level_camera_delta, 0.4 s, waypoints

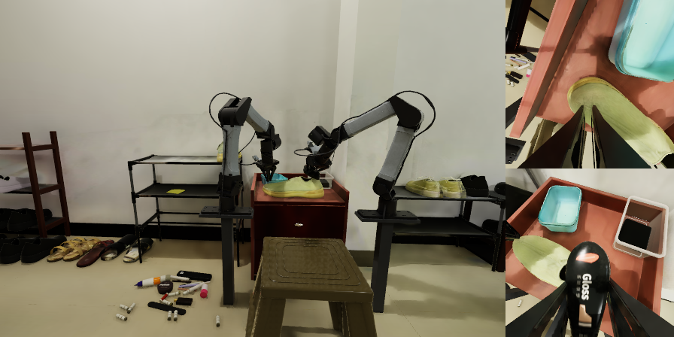R 286 233 1158, -23 72 65, 94 -2 35, 48. L 79 282 1197, 7 99 11, 87 -12 48, 13. Camera 360, 0 19 98, 100 0 0

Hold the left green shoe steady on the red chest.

R569510545492533518498 L510414458512519514570
